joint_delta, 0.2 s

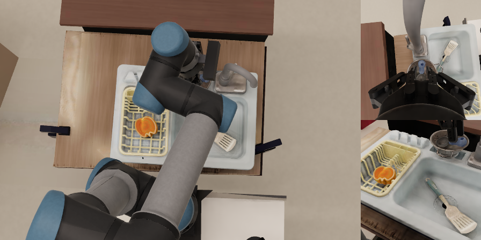R joints -200 -104 135 -125 -105 75, 354 -53 149, -3 -26 -96, -99 10 0, 30. Camera 17 -17 1539, 15 0 -99, 6 -100 1

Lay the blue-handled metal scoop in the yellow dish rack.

R500512512477500503501
